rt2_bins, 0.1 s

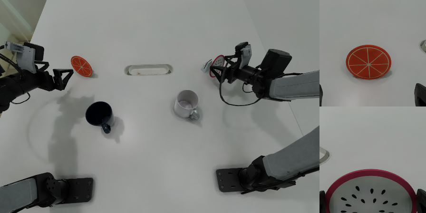R 436 -289 82, 75 57 -34, 59 -81 -7, 92. L 392 328 141, 80 -32 -51, -37 -93 1, 97. Camera 50 -5 560, 39 -4 -92, -6 -100 2

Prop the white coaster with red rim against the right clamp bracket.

0 128 128 128 128 127 128 31 128 128 128 128 128 128 0
